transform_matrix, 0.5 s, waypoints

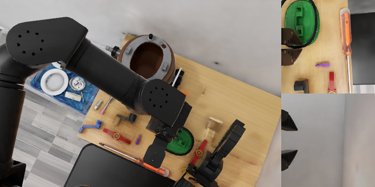R 383 -225 200, 86 -11 50, 47 -17 -86, 44. L 298 -33 49, 0 0 -100, 4 100 0, 7. Camera 211 -4 884, 21 9 -97, 42 -91 0
right matrix: -0.180 0.474 0.862 0.383 -0.979 -0.171 -0.111 -0.225 0.095 -0.864 0.495 0.200; gripper: 0.044
left matrix: -0.999 0.044 0.002 0.298 0.044 0.999 0.000 -0.033 -0.002 0.000 -1.000 0.049; gripper: 0.007

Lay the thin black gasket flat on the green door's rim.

left matrix: -0.999 0.036 0.002 0.297 0.036 0.999 0.001 -0.036 -0.002 0.001 -1.000 0.048; gripper: 0.000
